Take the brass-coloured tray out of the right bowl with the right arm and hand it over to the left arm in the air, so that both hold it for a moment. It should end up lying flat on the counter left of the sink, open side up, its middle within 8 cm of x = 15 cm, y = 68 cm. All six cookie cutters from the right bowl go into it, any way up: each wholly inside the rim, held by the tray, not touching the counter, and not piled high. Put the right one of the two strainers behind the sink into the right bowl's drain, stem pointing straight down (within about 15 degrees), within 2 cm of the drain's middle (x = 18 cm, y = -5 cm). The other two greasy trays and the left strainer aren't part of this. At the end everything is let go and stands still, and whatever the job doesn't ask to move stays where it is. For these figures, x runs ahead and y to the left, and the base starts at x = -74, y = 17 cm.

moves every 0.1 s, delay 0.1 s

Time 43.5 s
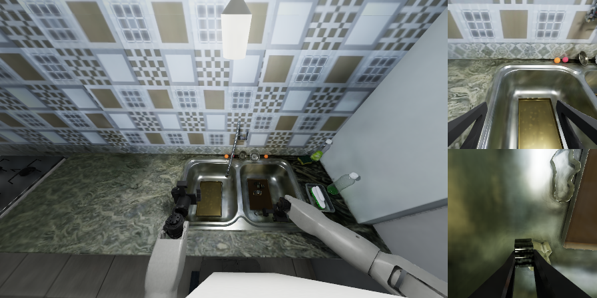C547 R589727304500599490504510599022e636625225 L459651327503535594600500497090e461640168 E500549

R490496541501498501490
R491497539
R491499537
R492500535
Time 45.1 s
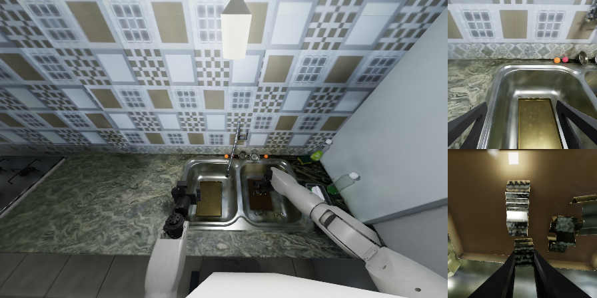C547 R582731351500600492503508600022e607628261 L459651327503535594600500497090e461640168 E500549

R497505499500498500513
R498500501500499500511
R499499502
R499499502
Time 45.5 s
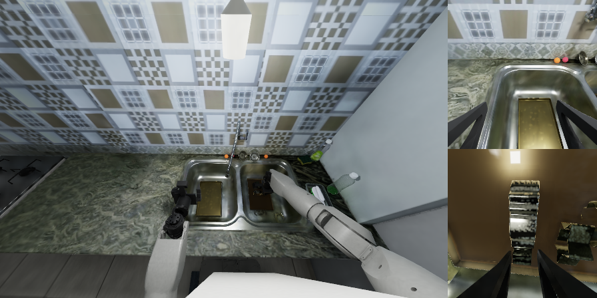C547 R582734349500600491502509600033e604629262 L459651327503535594600500497090e461640168 E500549

hold
R500488500
R500478500
R501472501
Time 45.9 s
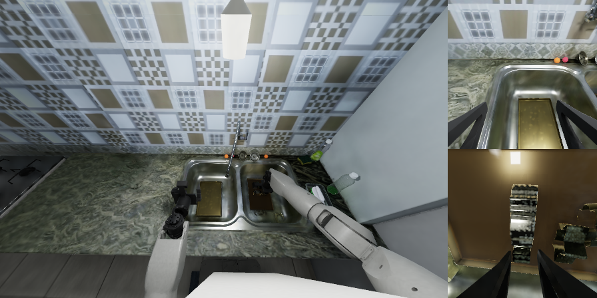C547 R581731350500600491500509600033e606628262 L459651327503535594600500497090e461640168 E500549

R505473500
R505484499
R504494500
hold
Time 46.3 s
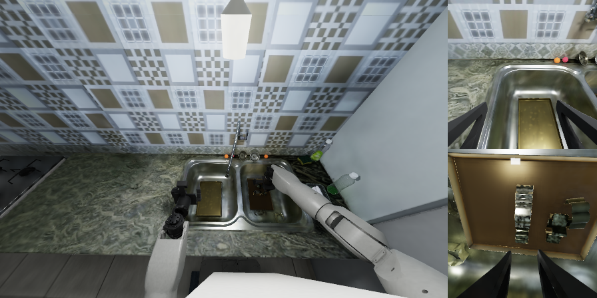C547 R581722351500600492499508600033e612626260 L459651327503535594600500497090e461640168 E500549

R500501499
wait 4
R506501487501499500496
R512501475502498501500
R519503465501497500500
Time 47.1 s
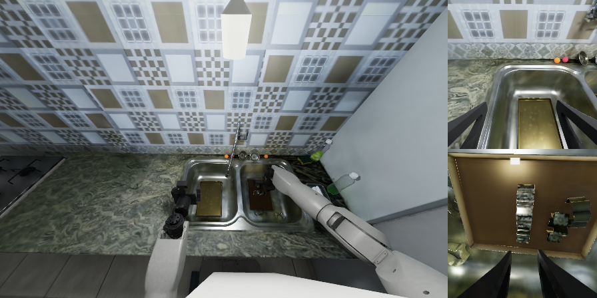C547 R581722349499600493498507600032e614626258 L459651327503535594600500497090e461640168 E500549

R524503464501498499500
R523501467502498499500
R519500468502497500500
R518500468502497500500
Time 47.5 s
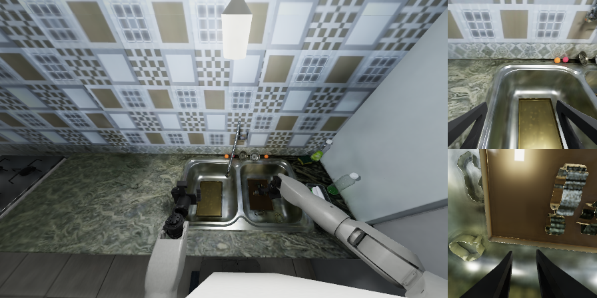C547 R588723335500600495495505600030e625626246 L459651327503535594600500497090e461640168 E500549

R518500467501497500500
R519500467501497500500
R519500469502497500500
R513500480
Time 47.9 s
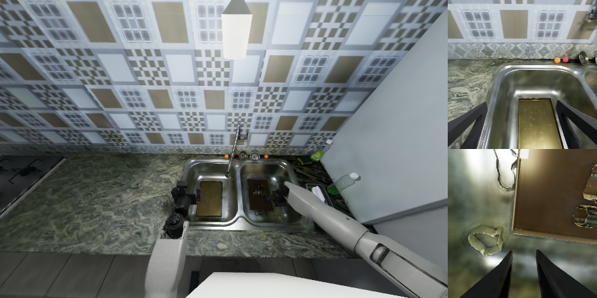C547 R593723323500600497491503600030e634624236 L459651327503535594600500497090e461640168 E500549

R511502482
R507501485501498501500
R507500485
R509501487
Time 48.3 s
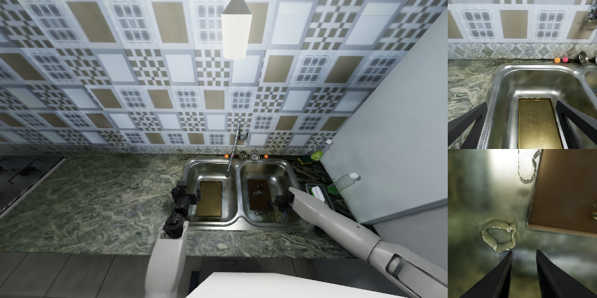C547 R597723317500600499489501599030e639622230 L459651327503535594600500497090e461640168 E500549

R506505493
R503507498
R500507499
R499507499
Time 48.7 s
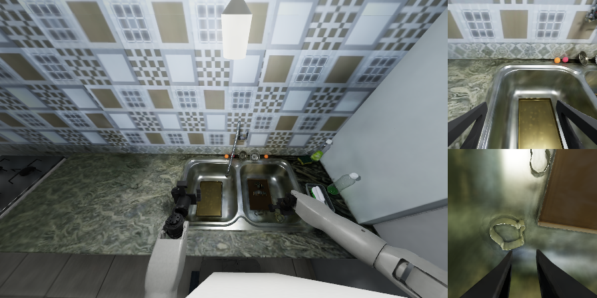C547 R599725314500600499489501599030e640621227 L459651327503535594600500497090e461640168 E500549

R499507498501499500500
R500508498
R500507498
R500504499
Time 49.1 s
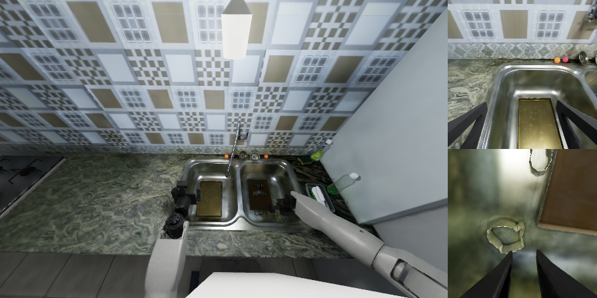C547 R599727314500600500489500599030e640621227 L459651327503535594600500497090e461640168 E500549

hold
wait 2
R498506500500495500500
R496512498500492500500
R496515498500494500500
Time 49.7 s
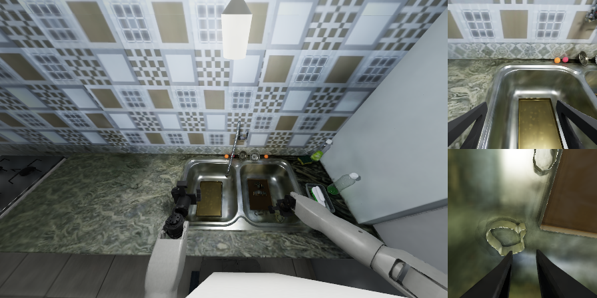C547 R599730313500600500485500599030e639622227 L459651327503535594600500497090e461640168 E500549

R497514501
R499512504
R500511503
R499507501500500500470
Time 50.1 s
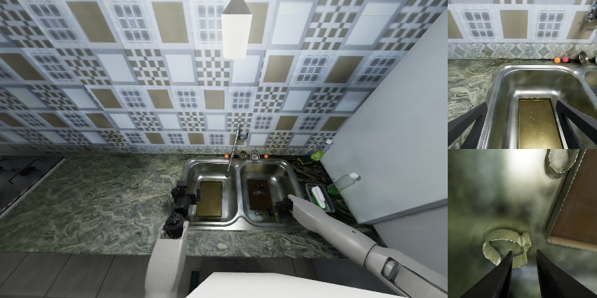C547 R599735312500600500482500598030e636624228 L459651327503535594600500497090e461640168 E500549

R499503501499500500469
R499500502500499501483
R500499502
hold
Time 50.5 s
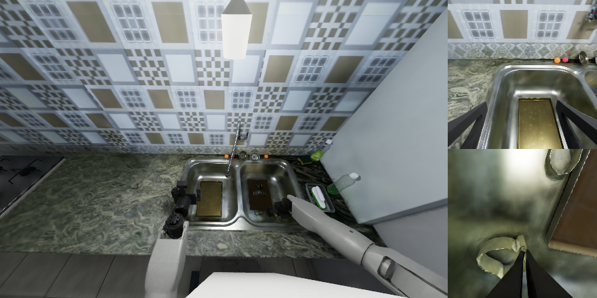C547 R598737312500600500481500598004e635625228 L459651327503535594600500497090e461640168 E500549

hold
R500491501
R500482501
R502477501
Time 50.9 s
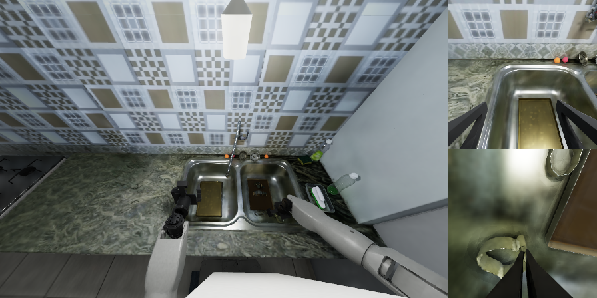C547 R598735312499600500481500598004e636624228 L459651327503535594600500497090e461640168 E500549

R503477500
R504486501
R503494501
hold
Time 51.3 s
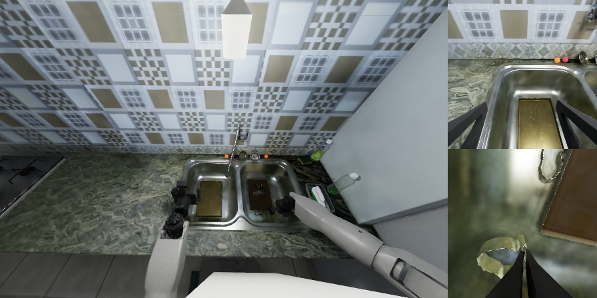C547 R598728313499600501480499598004e640621228 L459651327503535594600500497090e461640168 E500549

hold
hold
R493500511500504500496
R486500522500506500496
R478500532500507500496
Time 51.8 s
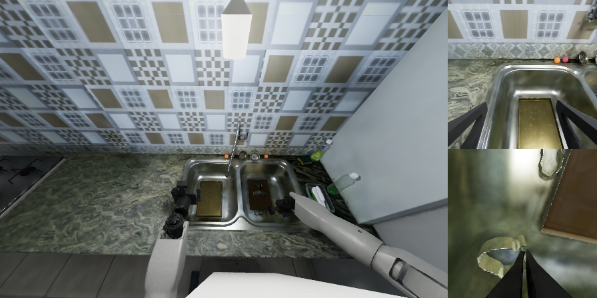C547 R598729313500600499483501599004e638622229 L459651327503535594600500497090e461640168 E500549

R475497538501507501496
R476496538501506501496
R478497535501506501496
R482500532501507500496
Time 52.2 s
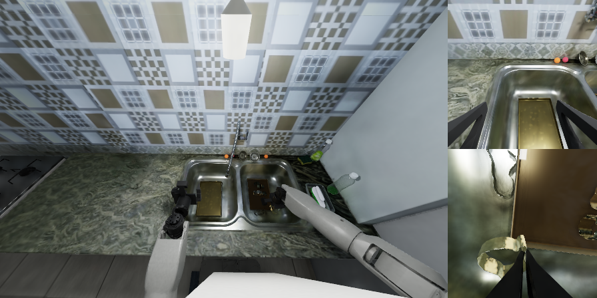C547 R590729326500600499492501600004e629627237 L459651327503535594600500497090e461640168 E500549

R482501531501507500496
R485506523501504500496
R488510517501502501496
R495516508
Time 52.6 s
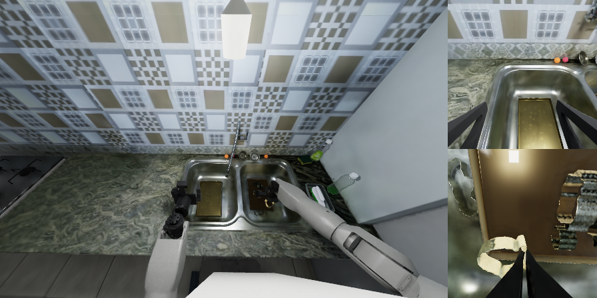C547 R584730336500600500500500600004e620630244 L459651327503535594600500497090e461640168 E500549

R499520503
R500513500499500500514
R500504501499500500513
R499500502500500500511
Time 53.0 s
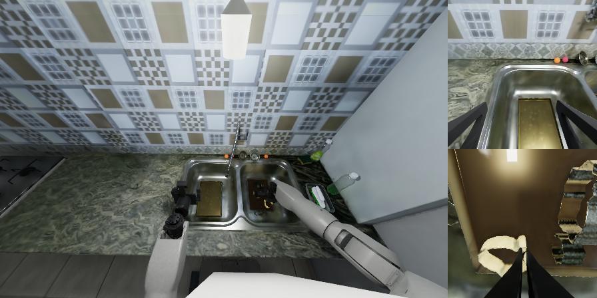C547 R585737336500600499502501600010e616631246 L459651327503535594600500497090e461640168 E500549

R498499502
R498499502
R499499502
R499486501
R499473501
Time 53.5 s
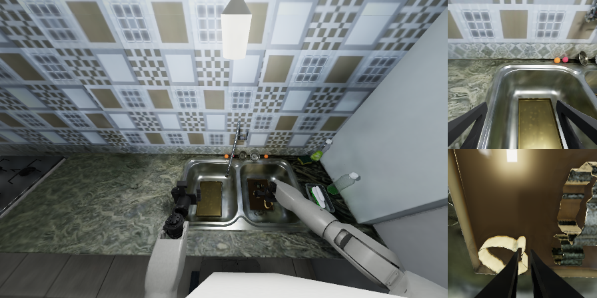C547 R584736337500600499501501600015e616631246 L459651327503535594600500497090e461640168 E500549

R501465501
R507466501
R508480501
R505493500
